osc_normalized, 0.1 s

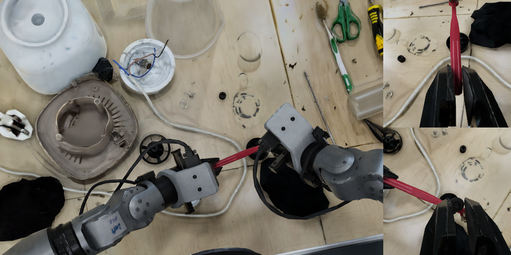R 250 -120 114, 48 40 -78, 62 -79 -2, 12. L 224 -25 75, 32 -80 -51, -94 -24 -23, 10. Camera 113 30 964, 20 -3 -98, -14 -99 0

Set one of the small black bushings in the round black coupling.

[-0.008, -0.002, -0.025, -0.006, 0.003, 0.014, 0.80, -0.025, -0.022, -0.011, -0.007, 0.029, -0.014, 1.00]
